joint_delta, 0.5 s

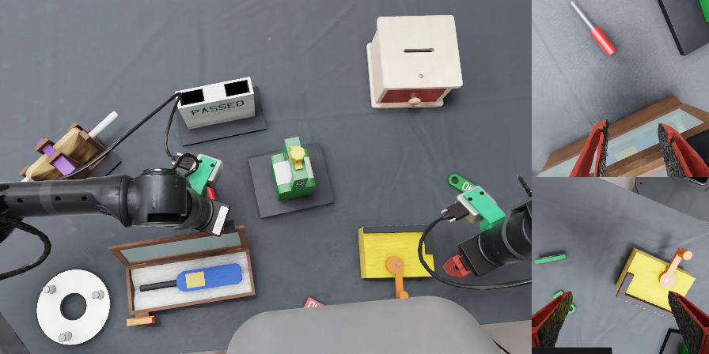R joints 40 119 -24 2 -91 77, 208 -271 187, -8 0 -100, -32 95 3, 98. L joints -31 142 -46 16 85 -70, 331 157 139, 6 -11 -99, -44 -89 7, 34. Camera 211 64 921, 22 -3 -98, -12 -99 0

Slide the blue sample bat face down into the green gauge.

R497497504497500501500 L412404703465477732501
